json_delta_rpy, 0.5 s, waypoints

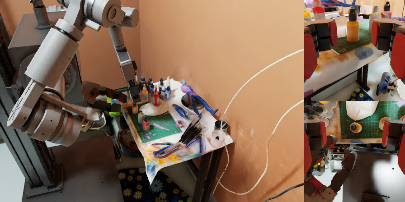R 318 72 178, 19 23 -95, 4 -97 -23, 106. L 263 142 53, 83 -55 -8, -55 -83 -5, 70. Camera 139 -895 884, 22 75 -62, 96 -27 0

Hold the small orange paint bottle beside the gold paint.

{"left": {"position": {"x": 45.5, "y": -32.2, "z": -25.6}, "rotation": {"roll": 0.2, "pitch": -0.1, "yaw": 0.1}, "grip": 0.61}}
